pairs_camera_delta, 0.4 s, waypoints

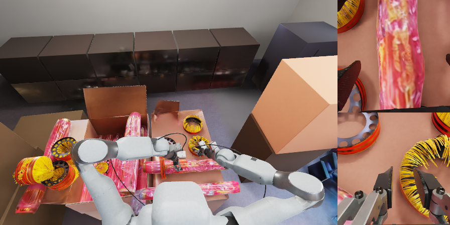R 188 261 1164, -42 4 91, 80 -45 39, 29. L 82 329 1056, 40 51 76, 9 80 -59, 98. Camera 1901, 1 -65 -76

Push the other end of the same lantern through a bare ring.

R: position x=-14 y=+35 z=+69 rotation rx=+0.0 ry=+0.0 rz=+0.1 grip=-1 | L: position x=+40 y=+51 z=+75 rotation rx=+0.0 ry=-0.4 rz=+0.4
